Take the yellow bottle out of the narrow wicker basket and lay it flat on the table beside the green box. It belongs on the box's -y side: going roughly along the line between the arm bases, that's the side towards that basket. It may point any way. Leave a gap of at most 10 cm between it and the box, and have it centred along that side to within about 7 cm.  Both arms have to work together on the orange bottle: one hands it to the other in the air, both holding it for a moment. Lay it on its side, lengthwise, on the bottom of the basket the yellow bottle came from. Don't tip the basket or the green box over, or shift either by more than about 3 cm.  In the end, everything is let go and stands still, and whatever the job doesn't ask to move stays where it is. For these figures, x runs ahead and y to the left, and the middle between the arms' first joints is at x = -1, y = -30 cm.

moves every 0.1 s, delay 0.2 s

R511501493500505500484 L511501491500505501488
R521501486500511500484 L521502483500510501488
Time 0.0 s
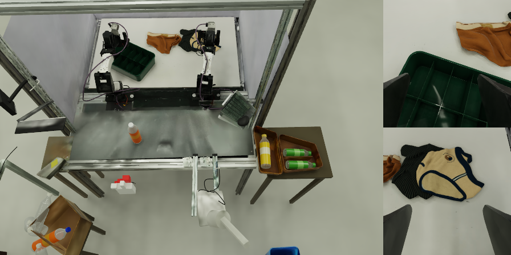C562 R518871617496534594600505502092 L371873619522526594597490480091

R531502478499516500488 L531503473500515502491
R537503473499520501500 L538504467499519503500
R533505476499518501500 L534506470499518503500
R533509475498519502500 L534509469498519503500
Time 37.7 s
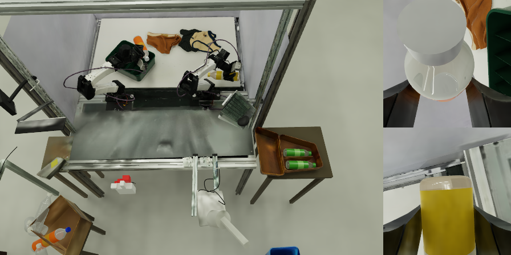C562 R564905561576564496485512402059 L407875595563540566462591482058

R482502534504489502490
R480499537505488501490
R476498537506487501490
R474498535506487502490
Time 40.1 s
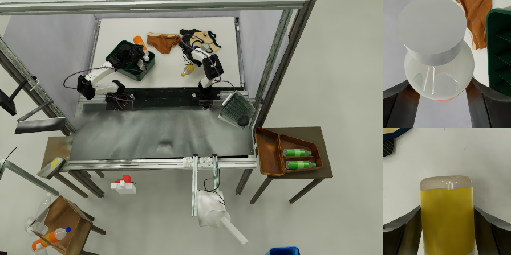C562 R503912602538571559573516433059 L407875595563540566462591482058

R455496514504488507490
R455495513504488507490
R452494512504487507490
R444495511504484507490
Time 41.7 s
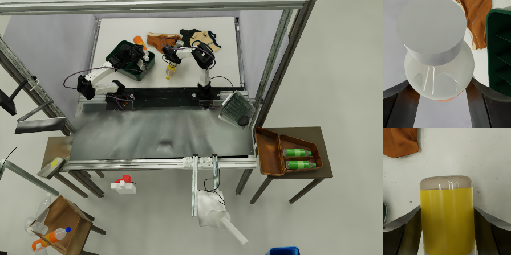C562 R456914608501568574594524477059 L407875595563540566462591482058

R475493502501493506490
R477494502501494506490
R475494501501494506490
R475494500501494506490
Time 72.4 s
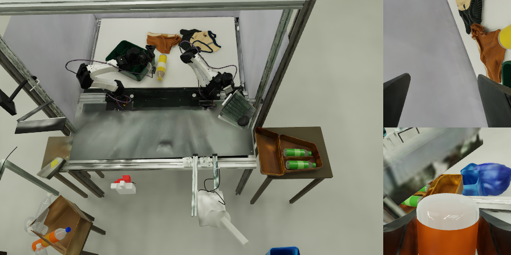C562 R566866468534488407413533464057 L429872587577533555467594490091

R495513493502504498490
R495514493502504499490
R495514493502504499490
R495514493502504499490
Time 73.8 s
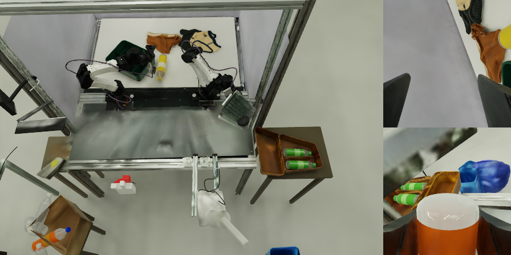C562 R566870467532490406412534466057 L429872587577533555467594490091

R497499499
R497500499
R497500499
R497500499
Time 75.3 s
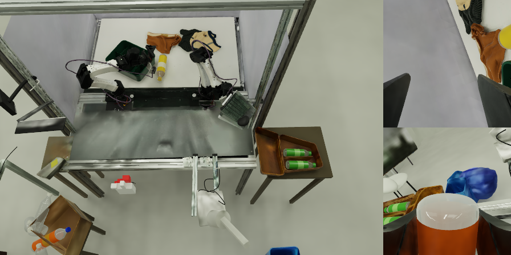C562 R557874451513485402412544482057 L429872587577533555467594490091

R504475466488503474490
R513473465488500469490
R517478466490498468490
R523480466492496470490
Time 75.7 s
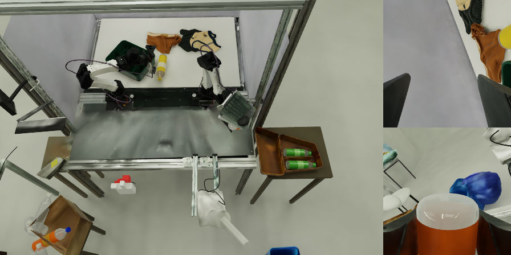C562 R557877440505481402420558485057 L429872587577533555467594490091

R527481465493495473490
R529482465495494476490
R531488465496493480490
R532492465497492484490
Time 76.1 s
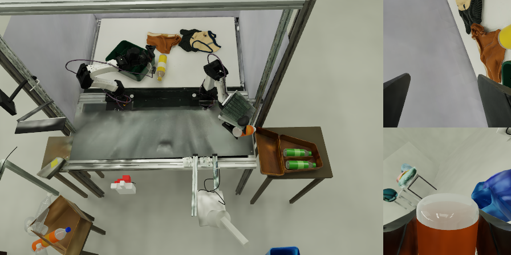C562 R565876429503477403437575481057 L429872587577533555467594490091

R534497464498491487490
R529497473499492491490
R530498473499491492490
R532500471500491493490
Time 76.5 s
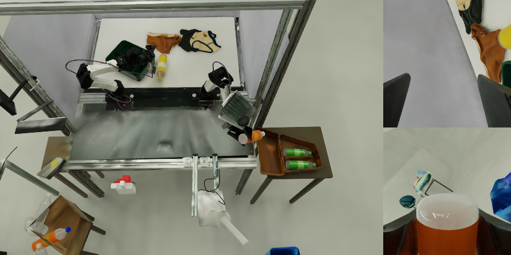C562 R573877419504476403449583477057 L429872587577533555467594490091

R538504465500490493490
R532507472502491496490
R533509473502491496490
R534508472502490496490
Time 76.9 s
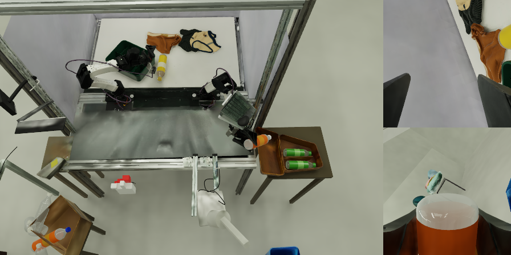C562 R580878410507474404458587473057 L429872587577533555467594490091

R539506465501489495490
R534508473502490497490
R534510473503490498490
R534509472504490498490
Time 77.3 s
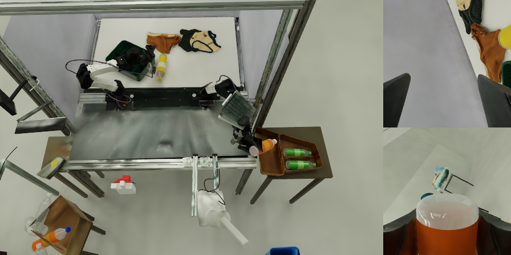C562 R588880402511473404465589471057 L429872587577533555467594490091

R539507467503489497490
R542510466505488498490
R543514467507488500490
R539513471507489501490
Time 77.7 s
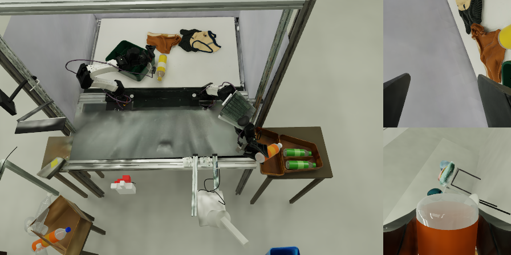C562 R597882393516473405471591469057 L429872587577533555467594490091

R541512472509488504490
R543512472512487507490
R536510479511488507490
R535512483513488511490
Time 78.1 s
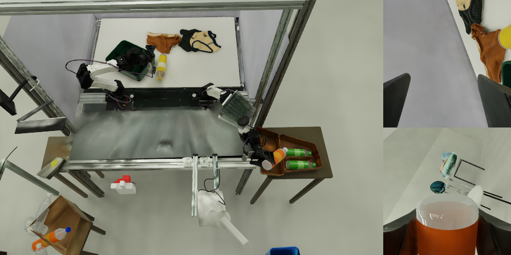C562 R606884384523477405474592471057 L429872587577533555467594490091

R533517486515488514490
R533518488517488517490
R531520492518487520490
R526523499519488523490
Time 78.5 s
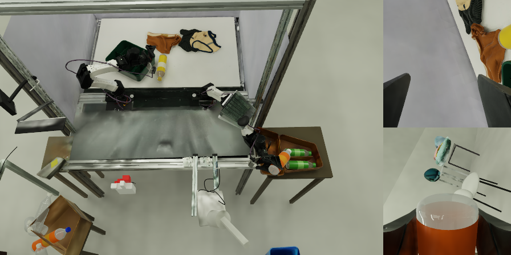C562 R615883378533488406470593477057 L429872587577533555467594490091

R522525504519488524490
R517529510519488525490
R512531515518488526490
R509533519518488526490
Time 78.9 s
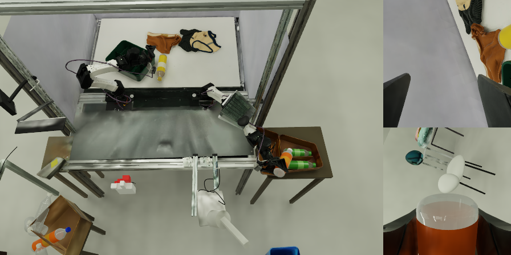C562 R620885377541506409457589487057 L429872587577533555467594490091

R506533522517488526490
R504532525515489525490
R502533527515489524490
R501533529514489523490
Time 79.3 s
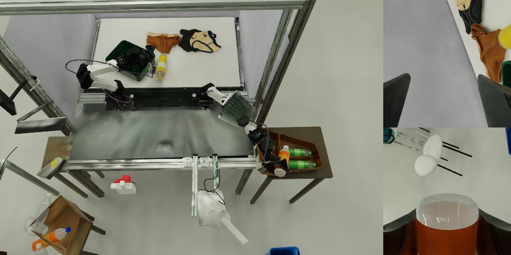C562 R621890379544527414441580494057 L429872587577533555467594490091

R502528530512489521490
R502528532512489520490
R501527533511490520490
R502525531510490518490
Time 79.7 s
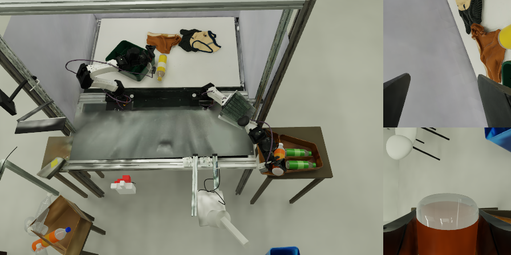C562 R619899385543544421427568499057 L429872587577533555467594490091

R501528529509491517490
R500528527509492516490
R499529525508493515490
R500530524507494515490
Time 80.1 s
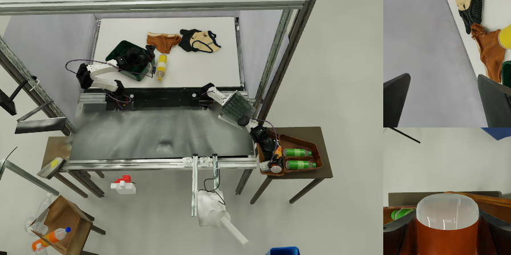C562 R618905391540556428418558499057 L429872587577533555467594490091

R500529523506495515490
R501529522506496515490
R500529520505497514490
R499525517504498512490
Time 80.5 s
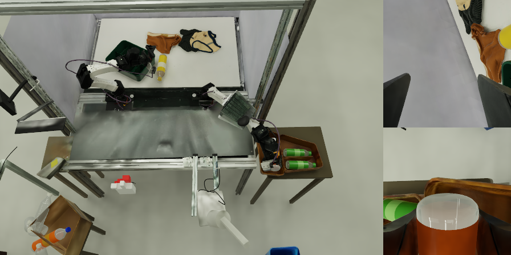C562 R618911395537563432413550499057 L429872587577533555467594490091

R499519515503498511490
R499511512502499509490
R501504509500499508490
R502504509500499507490
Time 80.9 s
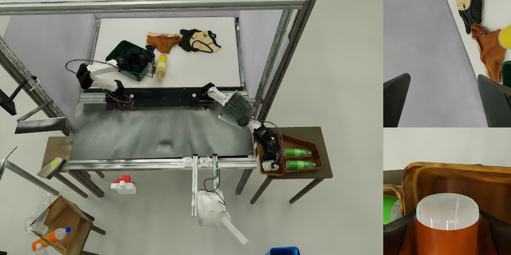C562 R618919399532569435409542500057 L429872587577533555467594490091

R502506510500498507490
R502508511501498508490
R502509511501498508490
R501506509500499507490
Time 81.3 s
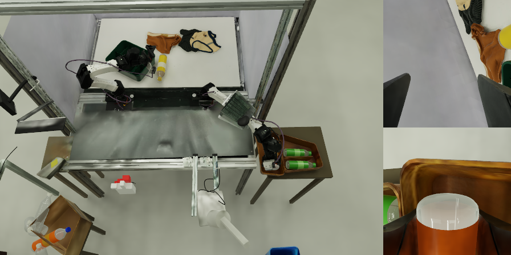C562 R618921400530570435408540500057 L429872587577533555467594490091

R500505509501499506490
R499502508501499505490
R499499507500498504490
R500499507500498504490
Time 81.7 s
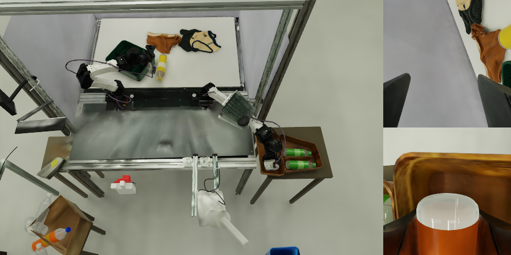C562 R619923400528571435407538500057 L429872587577533555467594490091

R499499507500498504490
R499499507501498504490
R499499507501498504490
R499499508501498504490
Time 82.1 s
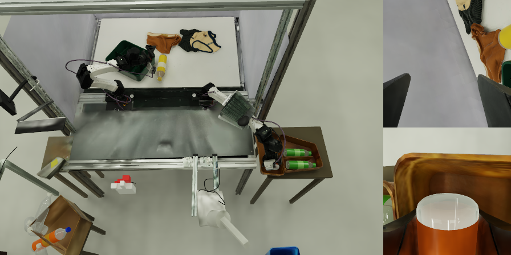C562 R619923400529570435407538500057 L429872587577533555467594490091

R499499508501498504490
R499499508501498504490
R499499508501498504490
R499499508501498504490
R499499508501499504490
R498499507502499504490
R498499507502499503490
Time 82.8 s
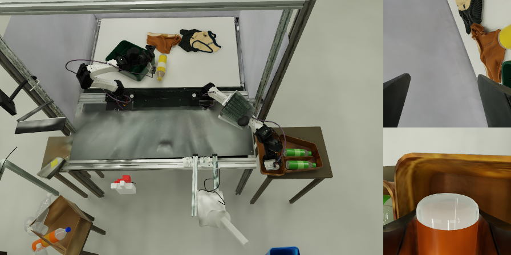C562 R619923400528570434407537499057 L429872587577533555467594490091

R498499506502499502490
R500499503
R501498502
R501498502
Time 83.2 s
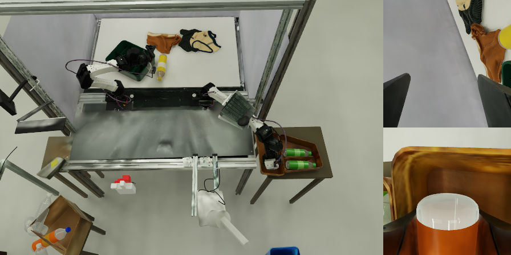C562 R619923402527571435406535499057 L429872587577533555467594490091

R501498502
R501498502
R501498502
R501498502
R501498502
R501498502
R501498502501500501514
R501498502501500501505
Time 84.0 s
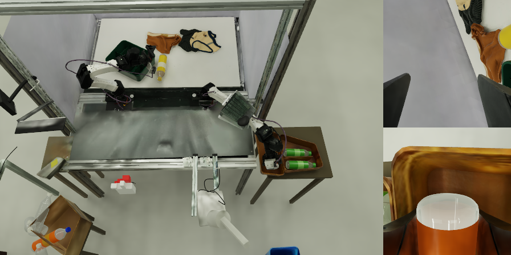C562 R619923402527571435406535499057 L429872587577533555467594490091

R501498501
R501503501500500500495
R501506502
R501507501
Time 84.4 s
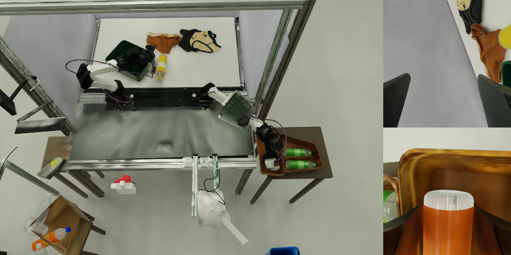C562 R619921402527571435406535499062 L429872587577533555467594490091

R502498500
R502498500
R502499500
R502498500
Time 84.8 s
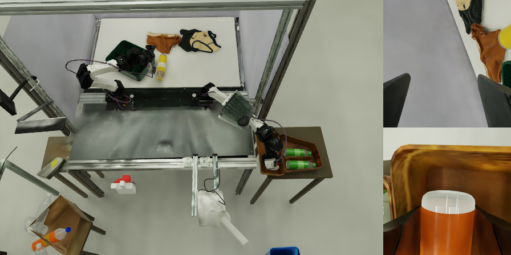C562 R618923402526572436406534499061 L429872587577533555467594490091

R502499500
R502498500
R502498500500500499508
R502498500500500499508
R502498500500500499506
R501499500
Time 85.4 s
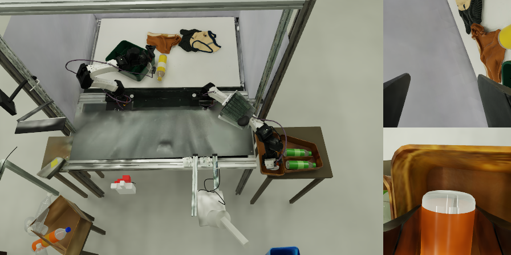C562 R618922402526572435406534499067 L429872587577533555467594490091

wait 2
R498494497499501500500
R495489493496503501500
R491481487493505502500
R488472480489506503500
R487462474484507502505
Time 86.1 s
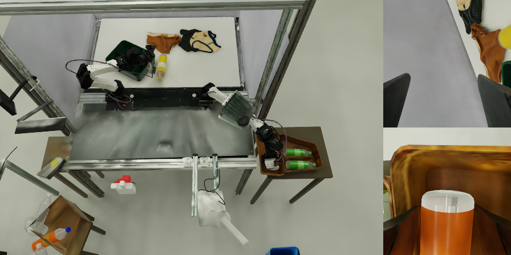C562 R618922402524572435405532500068 L429872587577533555467594490091

R486455469481508502505
R485458470481509502507
R486446468479509501500
R488441469479508499500
